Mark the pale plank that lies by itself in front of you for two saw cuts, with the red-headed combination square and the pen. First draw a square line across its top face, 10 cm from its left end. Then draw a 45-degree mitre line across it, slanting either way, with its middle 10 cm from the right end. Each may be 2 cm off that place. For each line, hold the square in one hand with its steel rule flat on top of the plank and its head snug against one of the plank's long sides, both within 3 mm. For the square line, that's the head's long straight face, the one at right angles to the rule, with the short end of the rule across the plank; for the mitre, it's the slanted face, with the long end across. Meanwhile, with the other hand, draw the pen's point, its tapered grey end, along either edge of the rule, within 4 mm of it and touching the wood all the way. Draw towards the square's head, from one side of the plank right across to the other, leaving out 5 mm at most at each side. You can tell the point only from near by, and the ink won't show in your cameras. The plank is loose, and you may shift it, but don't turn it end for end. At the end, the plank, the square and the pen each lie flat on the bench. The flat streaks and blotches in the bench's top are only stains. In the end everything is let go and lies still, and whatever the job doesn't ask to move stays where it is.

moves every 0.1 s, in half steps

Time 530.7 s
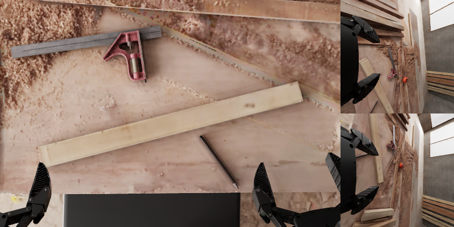C586 R556669243488558580599500514105e574596113 L442669242511560580599502486105e429597114

R498502500498496500500 L506504510
R499504498495494497500 L510508519498500500500
R496508499489486493500e556502524 L522516538494498501492e469544544
R492510500485480492500e570508533 L530522556492496500492e464562563
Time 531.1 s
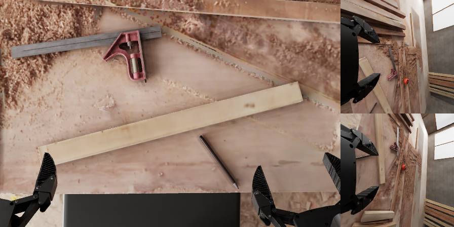C586 R555671241485564575598499521105e580596116 L445672247509563577599501487103e426603119

R492508500484478488491 L540520567494500499486
R492506500486480490491 L538520567494500499489
R489506502487480493492 L535520562494498499492
R493508503486480490492 L537520562494496499489e500554578
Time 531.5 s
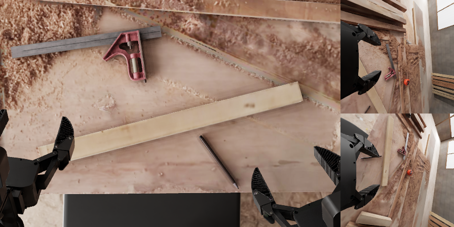C586 R554673240480572566594496534097e589599122 L451677258509566574599501488091e427615132

R491508502484480490495 L541524559492496498491e499550582
R489506502485480492500 L540522557494498501494
R489506502487480493494 L546524550492494500490
R491508502486480490495 L551528545490492500492
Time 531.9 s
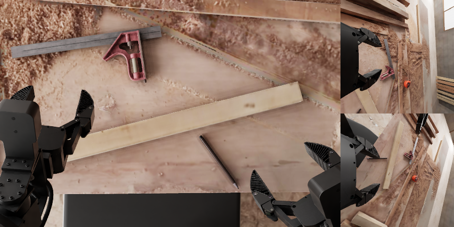C586 R553676239476582552587494549091e598604134 L460683269505572569600500493081e432625148

R489508502486480490500 L551526543490492498494e528528572
R489506504487480493493 L553528537488492499490e524524572
R489508502485480492495 L556532532487490501492
R494510501486480490500 L563530529488490497494
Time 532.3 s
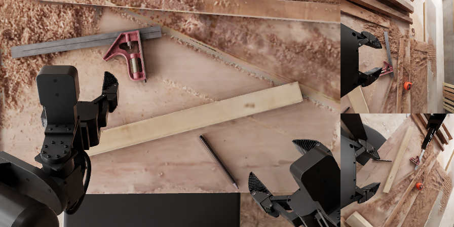C586 R551679239475589539579496561084e604607148 L470690276501577563600499501071e440630162

R491508502486480490494 L561532527488490499491e540510565
R492510500485480492494 L557534530487488501493e514508577
R491508502485480492500e526500582 L560532531488490499494
R492516498482478488493e518502599 L557530530488490499493
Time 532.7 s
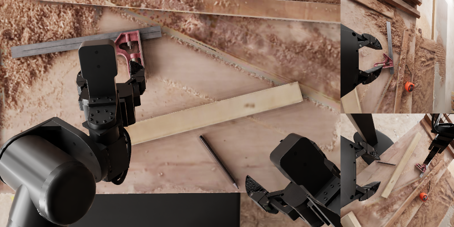C586 R549681237476594524569499572078e608609164 L482697280496583555600499510064e446631175

R493518503481476485495 L561532529488490499494
R484524498479486485489 L545524525489492502494e499494574
R485532501480496481491 L531514518493496503500e498494553
R482544498477510476484e471498639 L510506511
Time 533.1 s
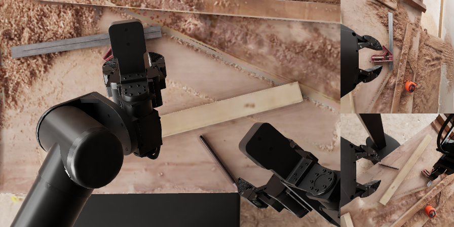C586 R545687235482598510563504578067e609608184 L490701284493587549599500515058e447630188

R480552497474520471488e441518626 L503502503
R472554495474524469483e427528608
R472552495476526472488e429524592 Le469498517
R479548495479522475492e441514574 Le462496522
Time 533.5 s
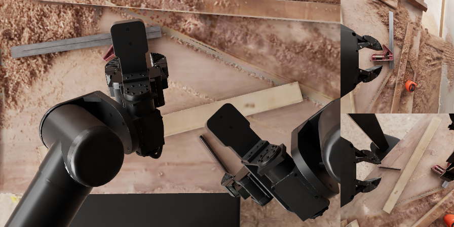C586 R540695233497600497574504567050e600611200 L490701284493587549599500515058e445630190

R490530498488512483500e470500548 L495500503
R494520499494506490492
R492518498494508492492
R491518494494508492494e487492530 Le463494524
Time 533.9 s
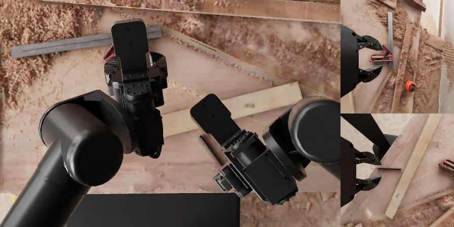C586 R538700232505600491578502562042e595612206 L491701284493587549599499515058e443629191

R493514496496506493500e495486532 Le460492530
R496510499496504493500 L495500503
R498508500497504495500
R494510499497504497500 L499502498
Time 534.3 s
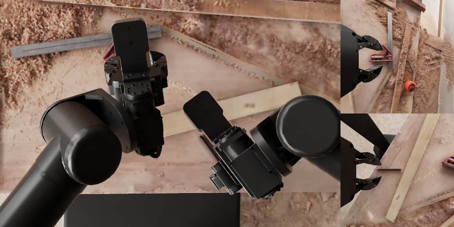C586 R537702232508599489580501560041e593611210 L490701285493586550599500514058e439629194

R495512497497504495500e493490521 L497502497e470492522
R493510496497504495500e496486524 Le470490524
hold
hold
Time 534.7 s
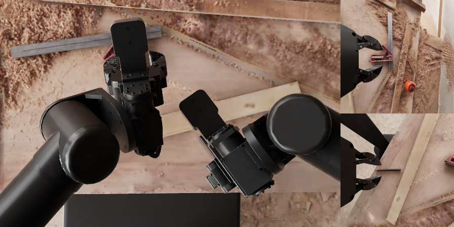C586 R537703232510599487582499558041e592609214 L490701285493586550599500515058e436628196

hold
hold
hold
hold
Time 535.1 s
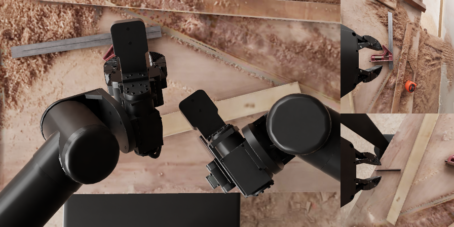C586 R536703231510599486582499558041e592609214 L490701285493587549599500515058e436628197

hold
hold
hold
R500508500 L502510500
R500518500 L502518499
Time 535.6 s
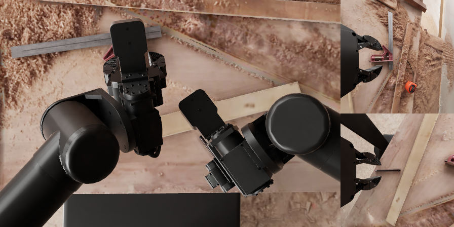C586 R536704232510599486582500557041e591609214 L490702285492587549599500515058e436628197

R502528499500498500500 L505524497
R501530496 L505526497
R501526494 L503524497e492494515
R501520494 L502518499e490494516
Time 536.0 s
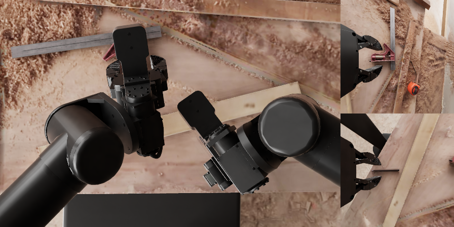C586 R536709232510599487582500558041e590611214 L491707284493587549599499515058e436627198

R503512497500498500500 L500508502
R502510499500498500488e498496508 L502508500500500500494
R502512499500498498488e496496509 L502510500500500498494
R506514501500498498491 L504512501500500500495
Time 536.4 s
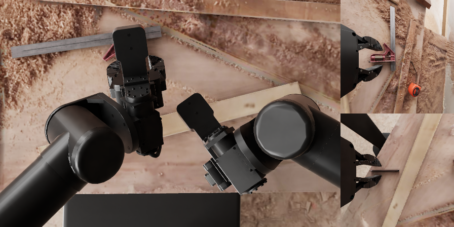C586 R536712231510599486581500559032e589611214 L490709284492587549599500515054e435627199

R502512500 L502510499e492494515
R502510500500500498493 L504506499e490494516
R502508500500498498494 L500504502
R502504500500498500472 L502504500500502500460
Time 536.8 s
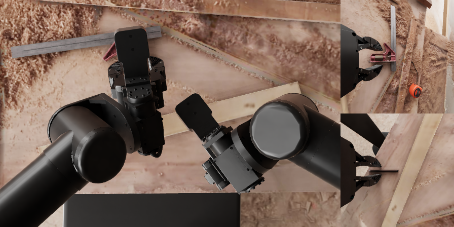C586 R536714231510599486581500559021e588611215 L490711284492587549599501515048e435626201

R502502499500500500475 L502502500500502498460
R504500501500500500484 L502500500500500498460
R504500501500500498494 L500500500500500500467
R504500501500500498494 L502500499500500500467
